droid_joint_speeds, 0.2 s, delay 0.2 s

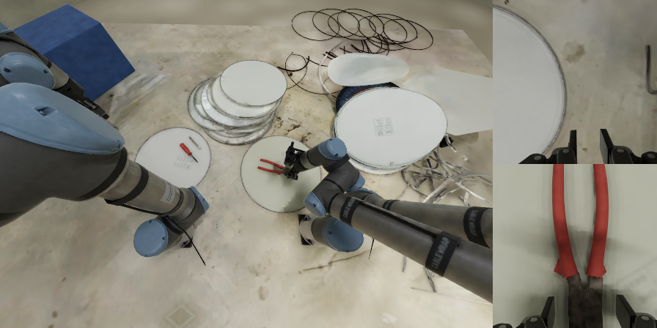R joints -50 -75 -154 -31 96 -30, 292 -221 51, 7 20 -98, 94 -34 0, 60. L joints -45 -102 -92 -76 90 -105, 494 638 236, 0 0 -100, 50 86 0, 25. Camera 65 21 772, 34 -3 -94, -2 -100 2

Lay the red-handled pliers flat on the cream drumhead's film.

[-0.40, 0.23, 0.41, -0.69, 0.07, -0.40, 0.32, 0.00, 0.00, 0.00, 0.00, 0.00, 0.00, 0.70]
